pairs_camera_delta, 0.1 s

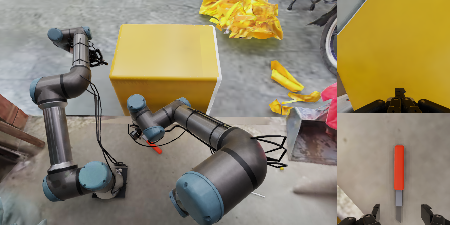R -131 108 1059, -1 48 88, -68 64 -36, 69. L -394 -306 1244, 90 43 13, 44 -89 -10, 1. Camera 1261, 1 -47 -88

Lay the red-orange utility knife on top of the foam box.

R: position x=+10 y=+14 z=+1 rotation rx=+0.1 ry=-0.1 rz=+0.0 grip=+1 | L: rotation rx=+0.0 ry=+0.0 rz=-0.1 grip=-1
